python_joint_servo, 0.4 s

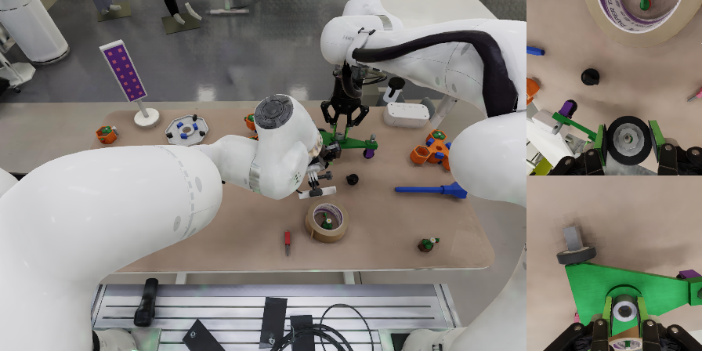R joints 15 29 1 -83 6 91 32, 570 -221 93, -38 2 -93, -26 -96 9, 30. L joints -96 21 45 -116 -34 159 145, 443 -145 105, 31 -40 -86, -7 90 -44, 52. Camera -10 -1 721, 56 2 -83, 0 -100 -2
right.servo_j([0.257, 0.502, 0.011, -1.442, 0.108, 1.588, 0.551])
right.gripper.move(0.030)
left.servo_j([-1.668, 0.363, 0.788, -2.022, -0.596, 2.783, 2.528])
left.gripper.move(0.052)

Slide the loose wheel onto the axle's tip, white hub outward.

right.gripper.move(0.000)
left.servo_j([-1.688, 0.375, 0.799, -2.029, -0.577, 2.813, 2.488])
left.gripper.move(0.012)
